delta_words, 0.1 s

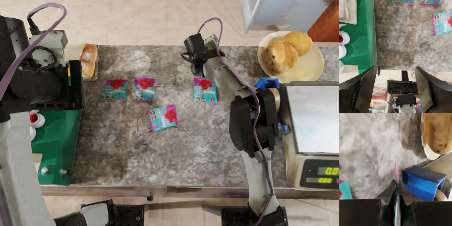R 226 728 446, 66 60 45, 67 -74 -1, 4. L -241 469 218, -3 86 51, 100 3 1, 63. Camera 800, 0 93 36, 100 1 0

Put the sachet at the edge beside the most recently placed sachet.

R right 10 down 25 near 10 tipnear 3 cw 1 tipright 5 close 4 L tipaway 0 open 1
